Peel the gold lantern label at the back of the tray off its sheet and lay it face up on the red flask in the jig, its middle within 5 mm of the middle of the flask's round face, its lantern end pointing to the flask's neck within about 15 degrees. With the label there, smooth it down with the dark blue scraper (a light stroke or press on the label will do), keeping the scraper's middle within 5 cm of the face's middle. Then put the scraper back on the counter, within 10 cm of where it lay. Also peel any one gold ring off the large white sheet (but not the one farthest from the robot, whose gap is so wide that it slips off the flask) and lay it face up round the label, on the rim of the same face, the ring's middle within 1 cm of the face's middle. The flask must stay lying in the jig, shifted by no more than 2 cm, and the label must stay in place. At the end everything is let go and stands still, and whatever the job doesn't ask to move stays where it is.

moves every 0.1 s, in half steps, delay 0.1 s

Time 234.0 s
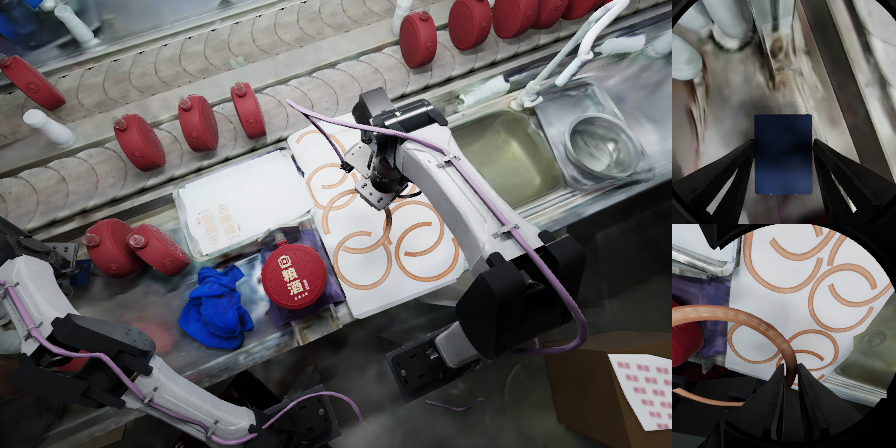C573 R523650309500600501570499571013 L343680273453588500493497600061

L500504500
hold
L498494501
L498494501
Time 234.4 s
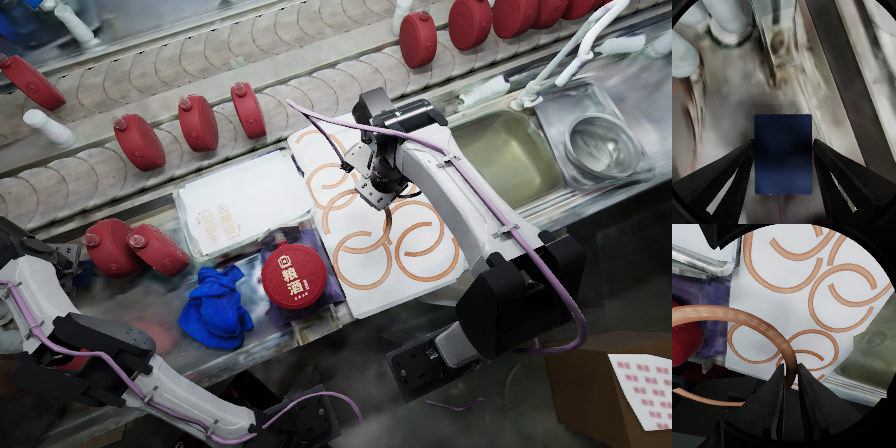C573 R523650309500600501570499571013 L343681273453588499493497600061

L498476504504500502500
L494456506506500506500
L491422508509500511500
L487388510513500515500
L486356512516500521500
L486326512519500526500
L489348509517500522500
L496352505517500522500
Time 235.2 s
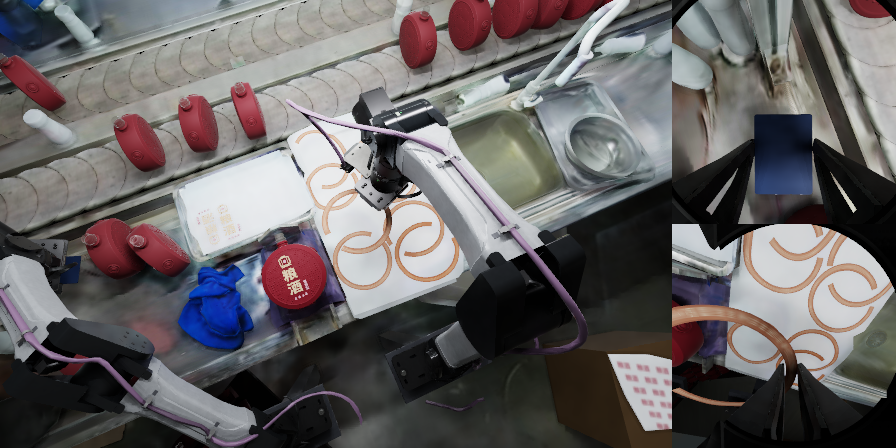C573 R523650309500600501570499571013 L341667274447584504493491599061

L503360501516500521500
L519360493516500521500
L532354488517500522500
L548362484517502522500
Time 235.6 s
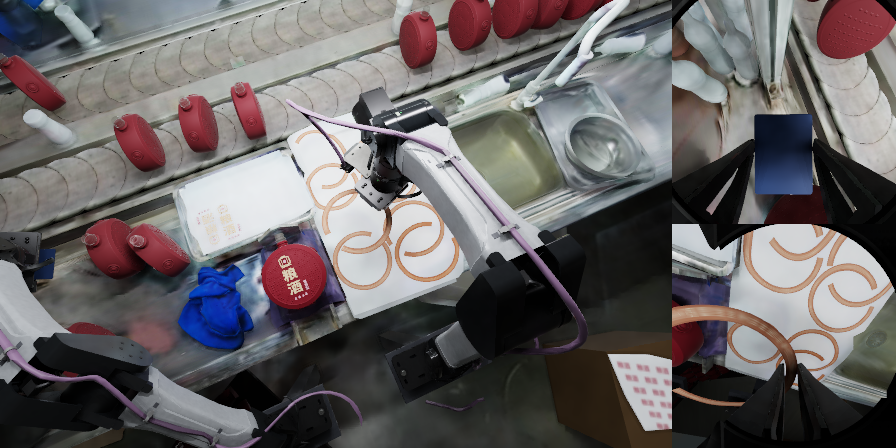C573 R523650309500600501570499571013 L343652273441580508494486599061

L554368485517502522500
L561388486516502521500
L568402491516504521500
L579422494513508515500
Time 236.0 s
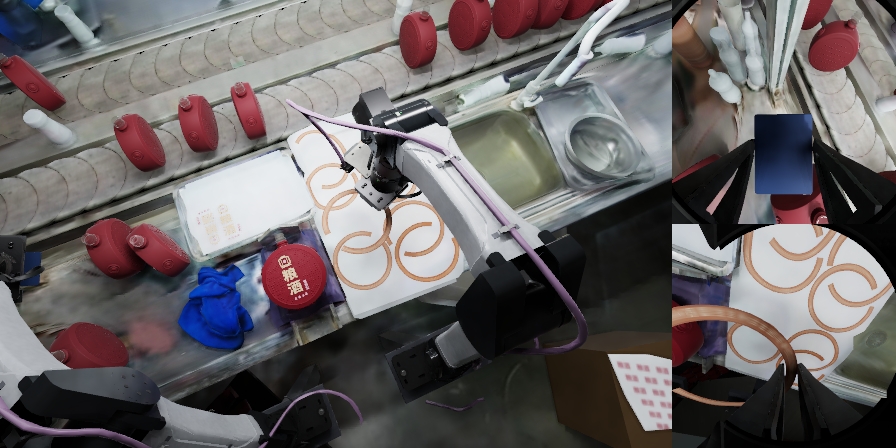C573 R523650309500600501570499571013 L353638269435575512496481598061

L582432494511512512500
L568438498510512510500
L571450499508514509500
L580464502504518507500
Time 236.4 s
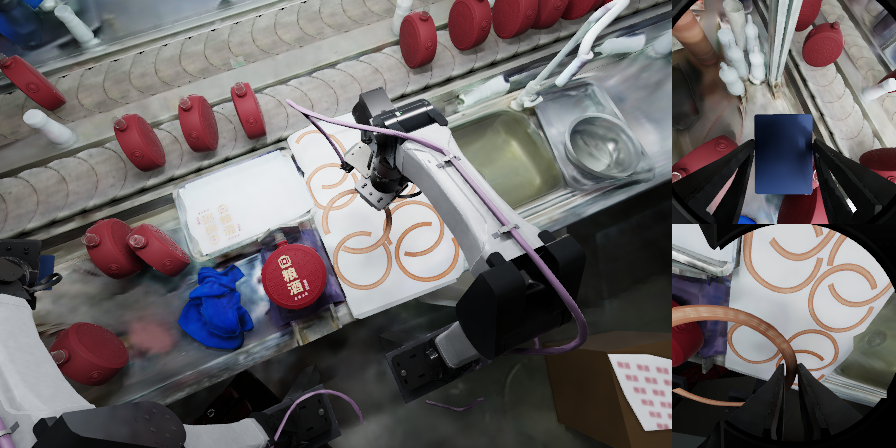C573 R523650309500600501570499571013 L364632267434573516501479598061

L589474502502522503500
L592472503502524503500
L593472502503524505500
L598474501502526503500
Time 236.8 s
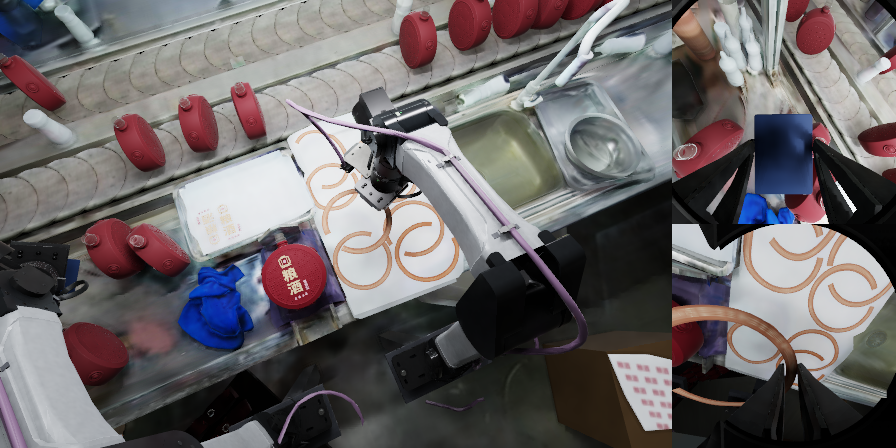C573 R523650309500600501570499571013 L378632265436574519510483598061

L572476505504520502500
L572480505504520502500
L581488500502520499500
L598496494499524498500
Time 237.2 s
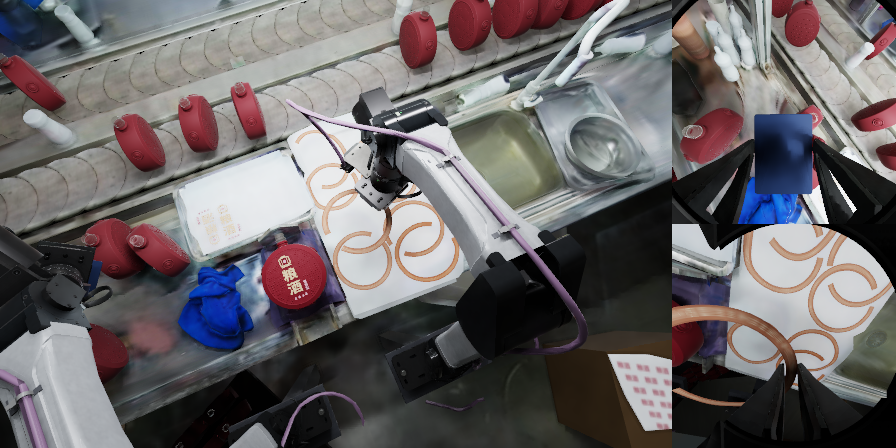C573 R523650309500600501570499571013 L388631265437574524518484597061

L578488499502520499500
L579488496502520499500
L584496493501520497500
L601504491497522495500
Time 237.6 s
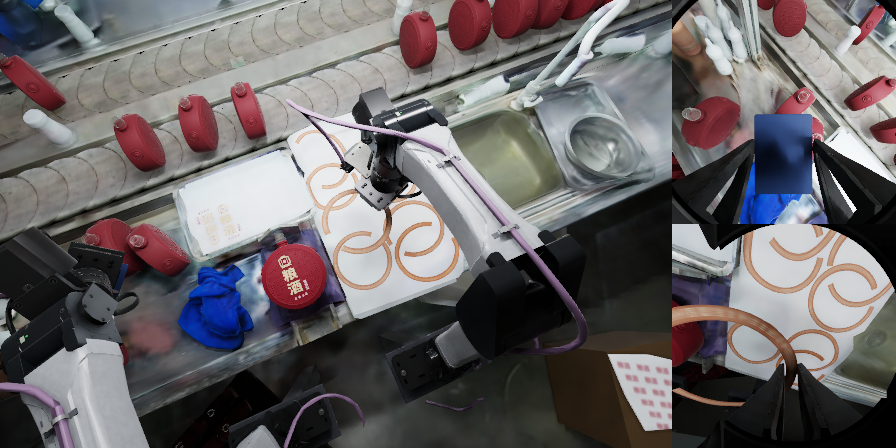C573 R523650309500600501570499571013 L400630265439574529527485595061

L581500493498518497500
L578500492498518497500
L581508488495518496500
L596514486493520495500
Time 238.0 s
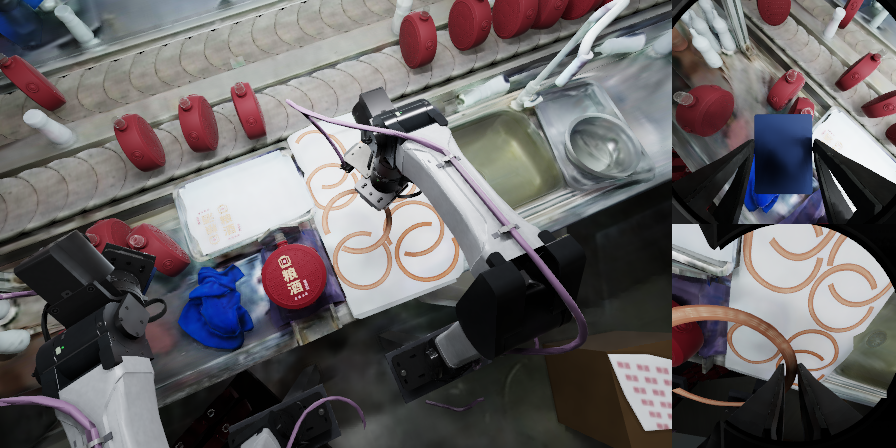C573 R523650309500600501570499571013 L412630266443575534536486592061

L576508488495516496500
L573508486498512497500
L574514485496512498500
L590522485496514498500
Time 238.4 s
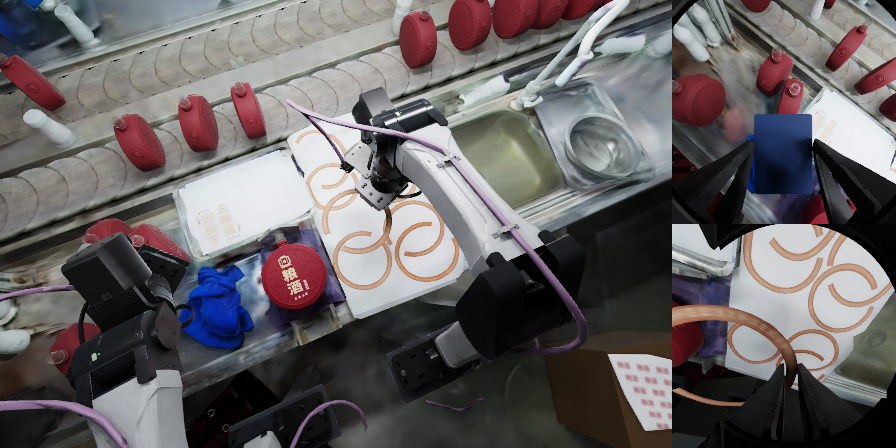C573 R523650309500600501570499571013 L424631266448577537546489588061

L571514487499510498500
L565516485499508498500
L566518487499508498500
L584526489496512498500
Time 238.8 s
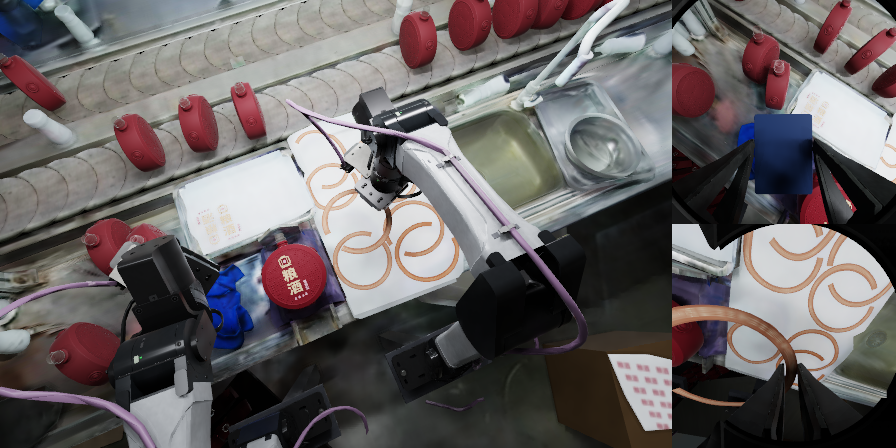C573 R523650309500600501570499571013 L436634267451577540554491584061

L564520486498508497500
L559522487499506498500
L562524487499506498500
L578530492497510499500
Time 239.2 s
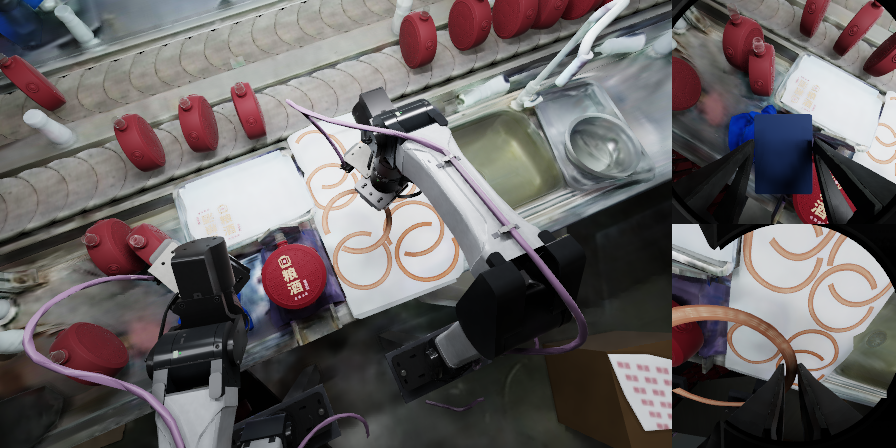C573 R523650309500600501570499571013 L447637268455579543561492579061

L559522489499506498500
L553524488499504498500
L558530488497506499500
L574536492496510500500
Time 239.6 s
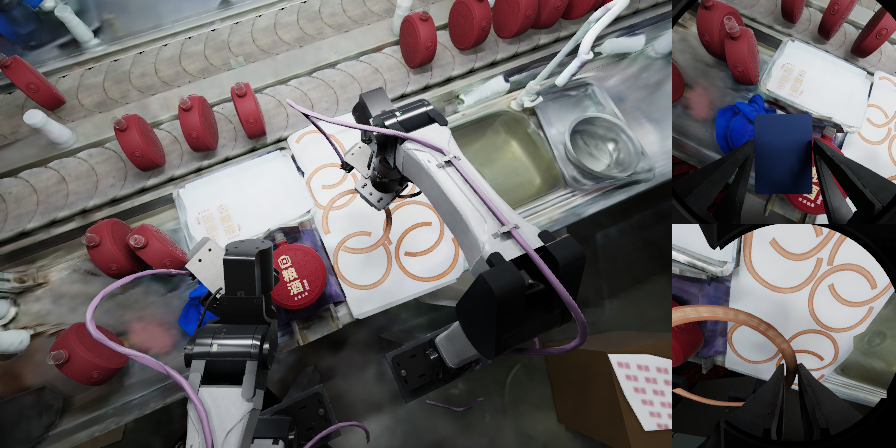C573 R523650309500600501570499571013 L458640269459579546567492574061

L555530491496506498500
L543528491497502499500
L538524490497502499500
L543526491497504499500
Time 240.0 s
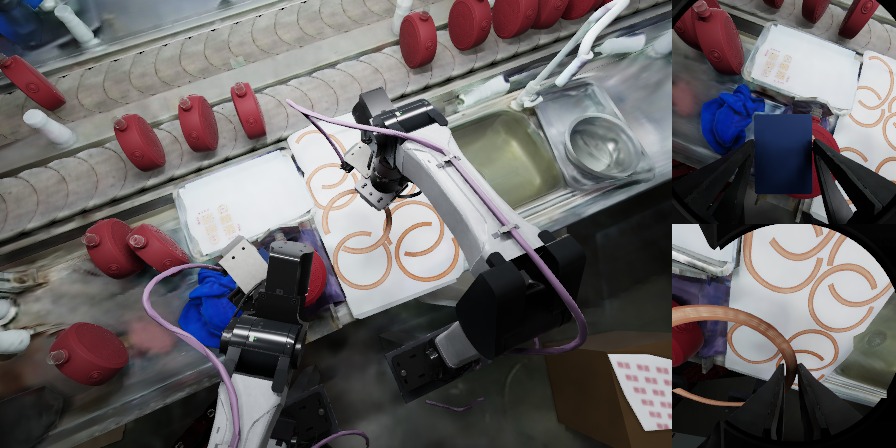C573 R523650309500600501570499571013 L468644270462580547572494569061

L536524491497504499500
L527520491499502498500
L523516491
L521514492500500500500
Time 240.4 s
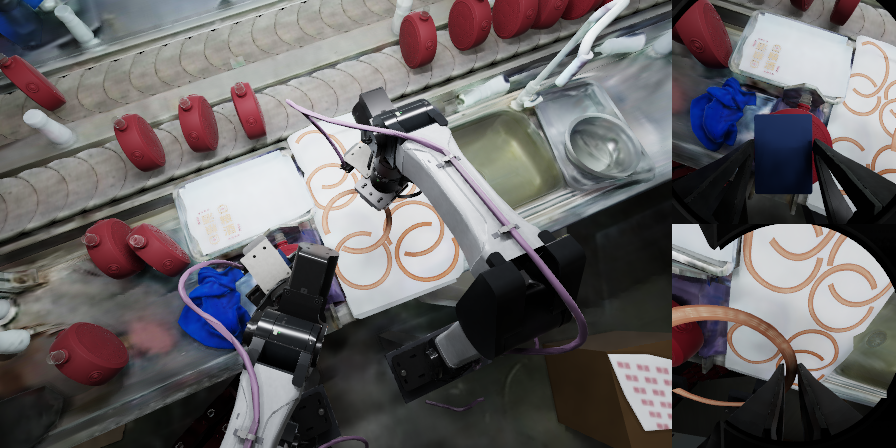C573 R523650309500600501570499571013 L475646271465581547575494566061

L517514493
L514514492500500500500
L507510492
L508508491
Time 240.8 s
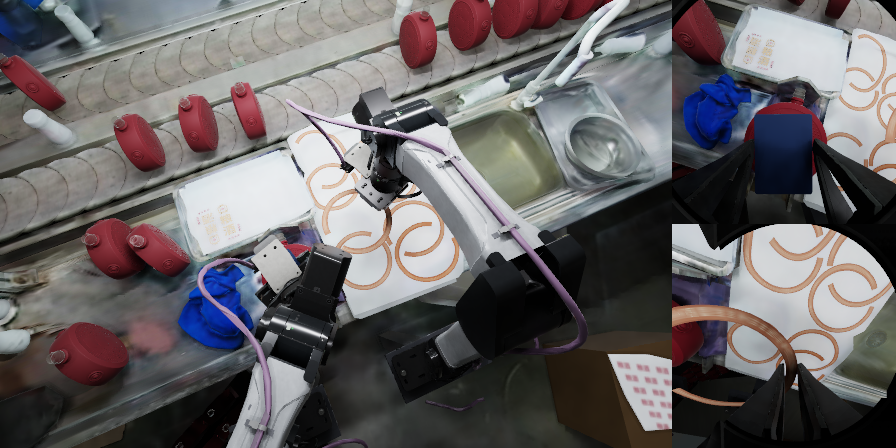C573 R523650309500600501570499571013 L478648271466581548576494564061

L508510491500500500500
L510512490
L506510490
L501510490
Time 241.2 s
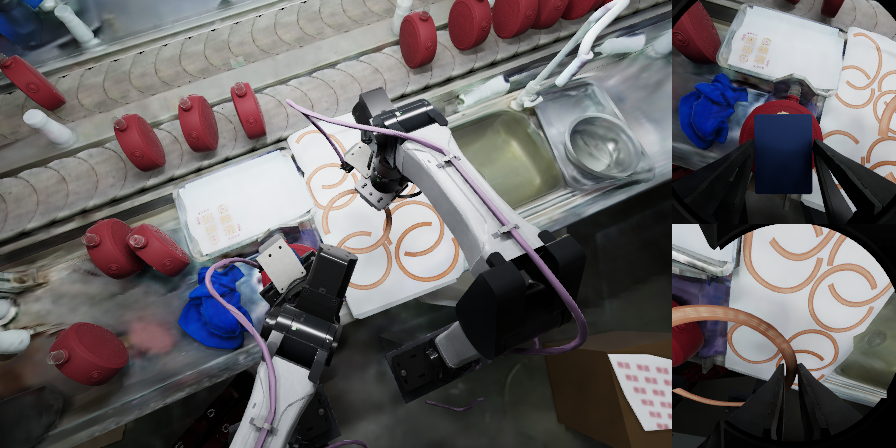C573 R523650309500600501570499571013 L479648271466581548577494563061

L498508489
L496508489
L496506489
L496506489
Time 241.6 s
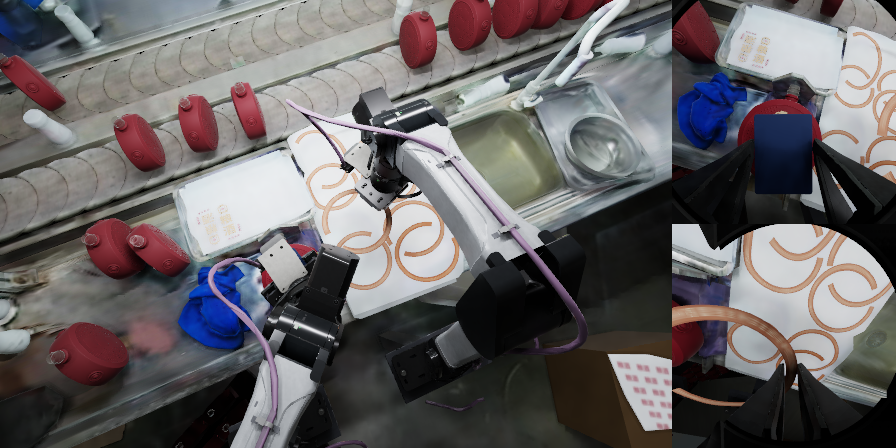C573 R523650309500600501570499571013 L479649271466581548577495564061

L497504490
L499500494
L500498496
L498496497
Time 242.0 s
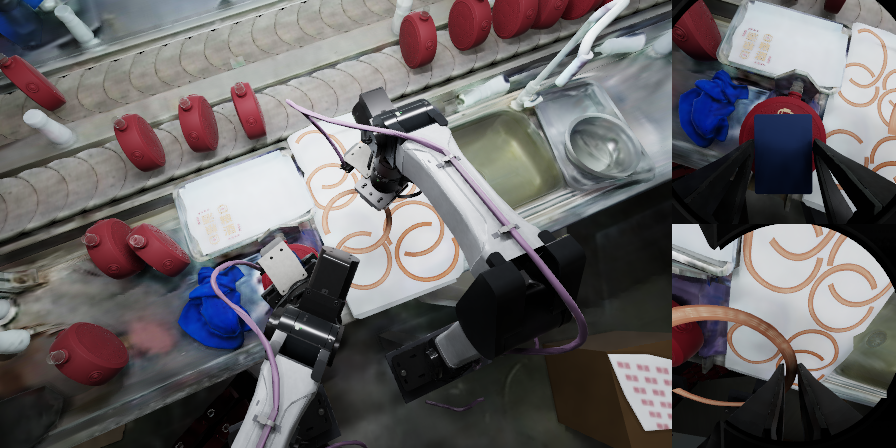C573 R523650309500600501570499571013 L479650270465581548576495564061

L499496498
hold
hold
hold
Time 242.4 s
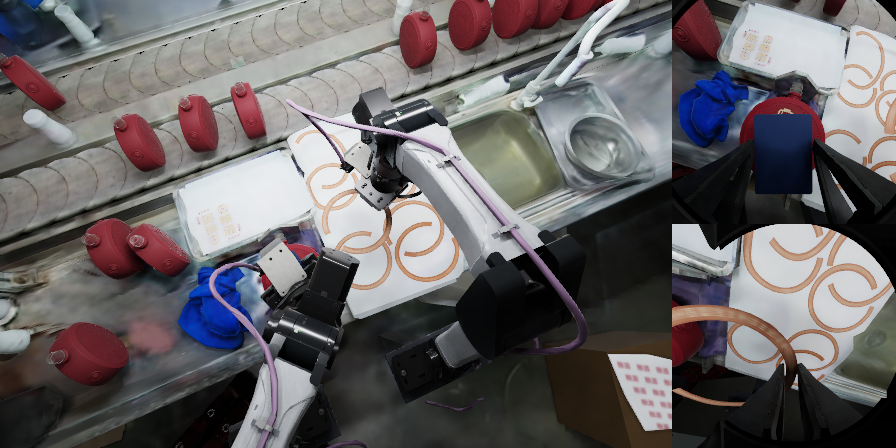C573 R523650309500600501570499571013 L479649270466581548576494564061

L498516501
L498528504
L499530505
L500528512
L502524515
L501522513
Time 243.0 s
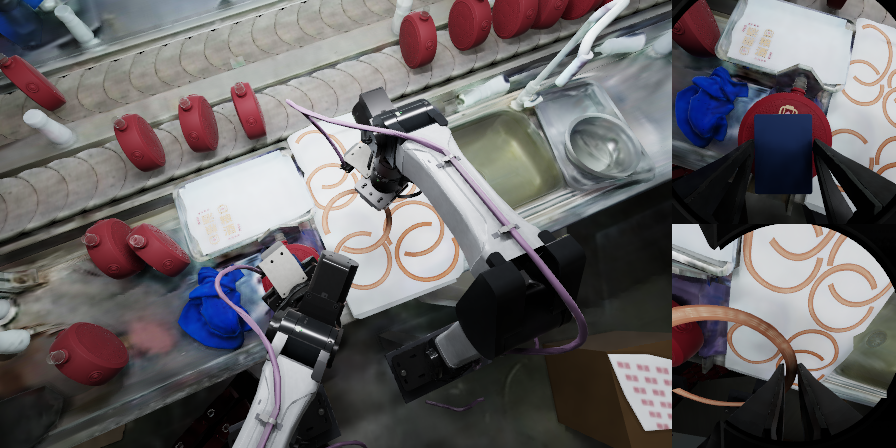C573 R523650309500600501570499571013 L479653270465581548576495564061

L500522512
L498522513
L499518510
L499520510
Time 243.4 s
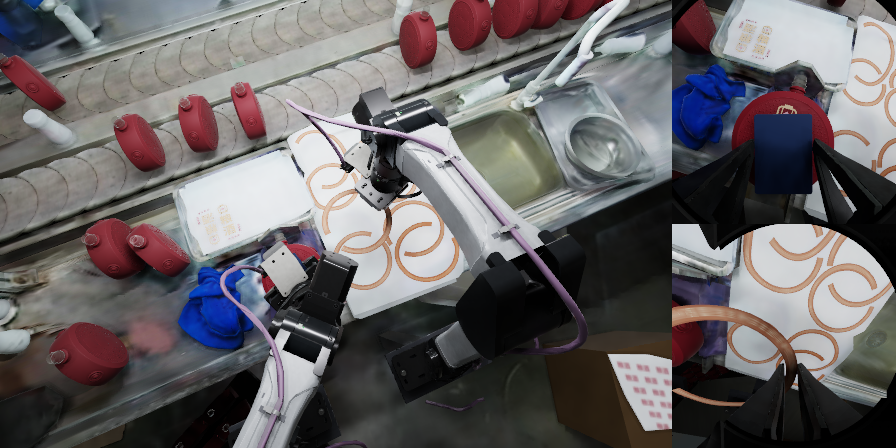C573 R523650309500600501570499571013 L479656270465581548576494565061

L499520510
L499520510
L498514508
L498510508
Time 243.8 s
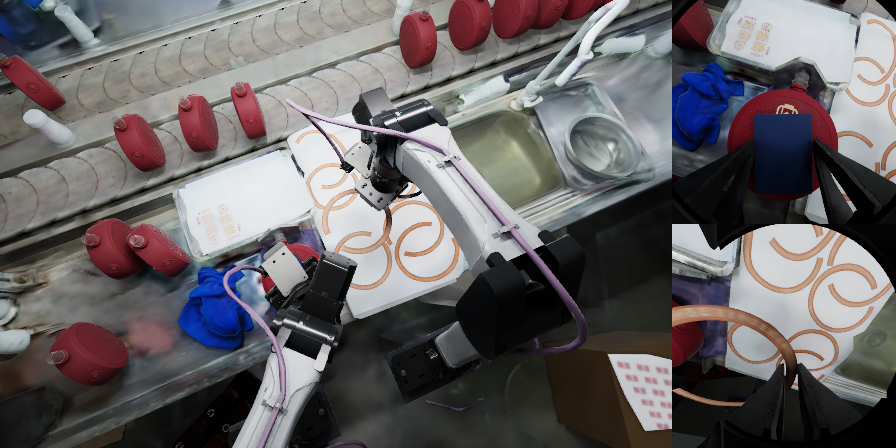C573 R523650309500600501570499571013 L479658271465581548576494565061

L500508507
L500508507
L500508507
L500508507
L500508507
L500508507
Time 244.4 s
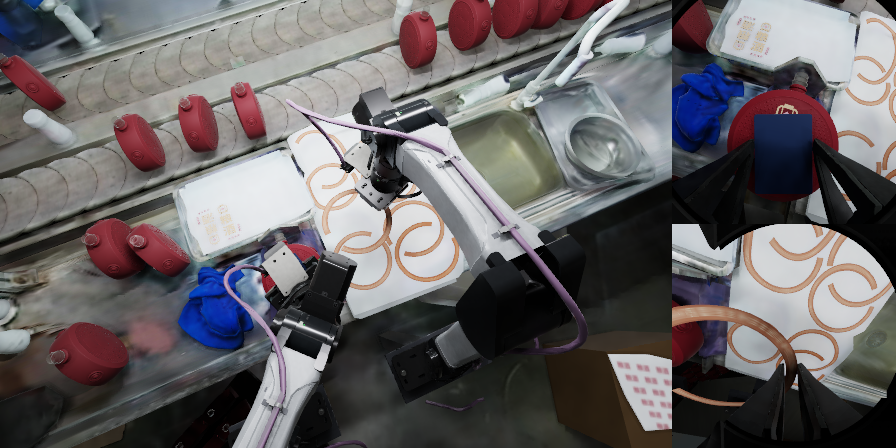C573 R523650309500600501570499571013 L479658271465581548577495564061

L499492503
L502476499
L501464497
L501452495
L474448492502494499500
L445450488503490498500
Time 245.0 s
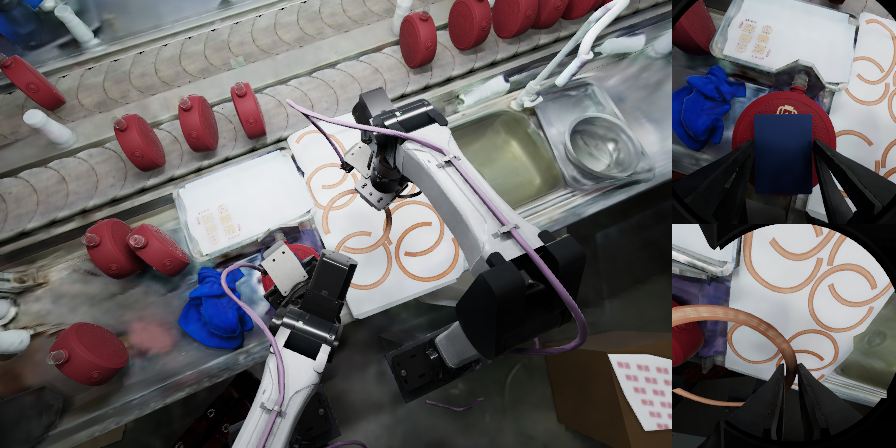C573 R523650309500600501570499571013 L478654270465581548576495564061

L421458483503486501500
L445468488500492500500
L451476487497496499500
L445480485497496499500
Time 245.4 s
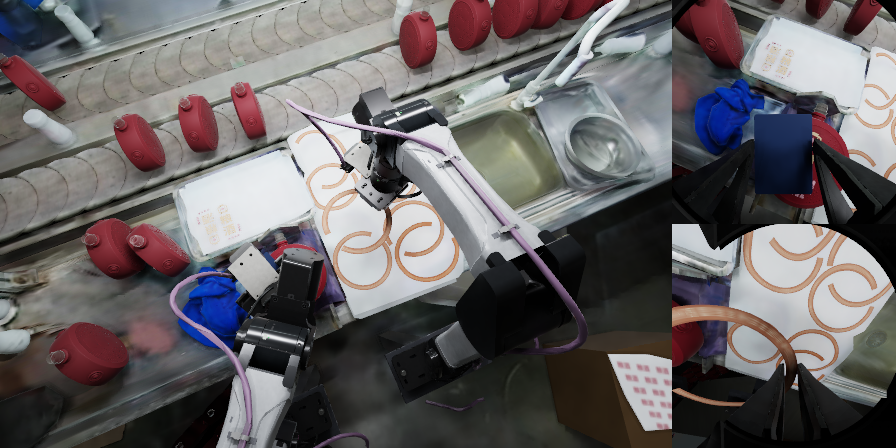C573 R523650309500600501570499571013 L466649269459579546570494571061

L428472484501492497500
L452474488
L456478491501500497500
L449478492501500497500
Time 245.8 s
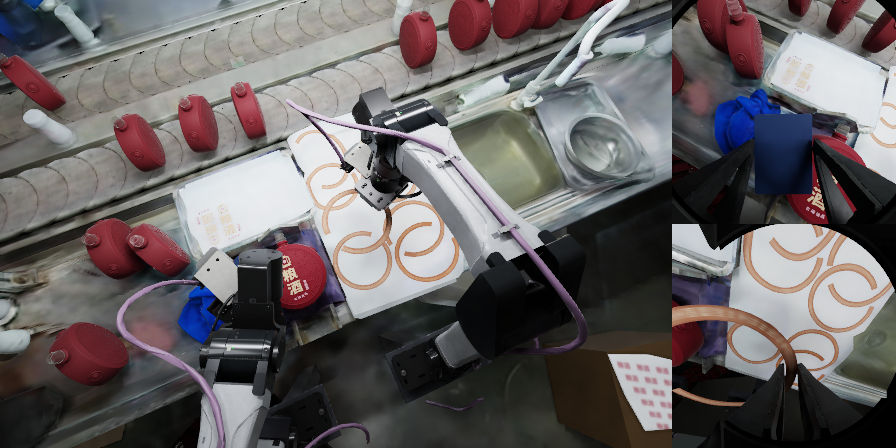C573 R523650309500600501570499571013 L455646266455578543564494577061

L432472491502494496500
L453470499
R498498497 L457466506508502498500
R494498494 L449458511511500498500
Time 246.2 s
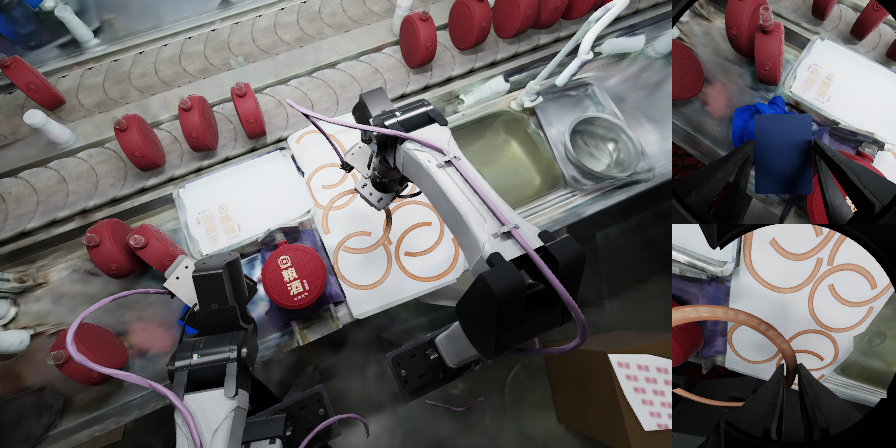C573 R523650309500600501570499571013 L444646263453580538559496581061

R491498492503500501500 L430452510513496499500
R493498492 L451454515512498500500
R490496490 L451460519512500500500
R489490488507504500500 L444466519512500500500
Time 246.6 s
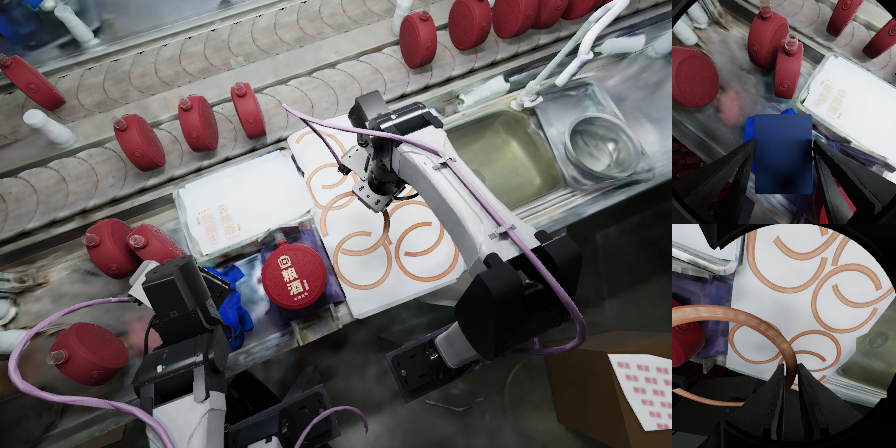C573 R522651308500600500569500572013 L433642261450579536553495585061

R484488484507504500500 L424464516512494500500
R488486486507502500500 L445464520512498500500
R490484490510504501500 L444464527513500502500
R490486490510504501500 L437466527513500502500
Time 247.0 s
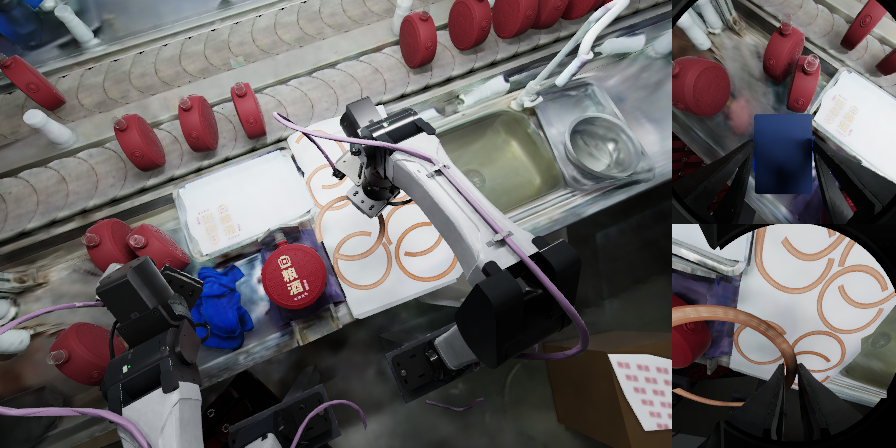C573 R519651305500600502569499572013 L423641260448579533547494588061

R487486485509504499500 L418466522513494502500
R490486490509504499500 L440466523514498504500
R490486490509504499500 L440466528514498504500
R491488489509504499500 L434466529514498504500
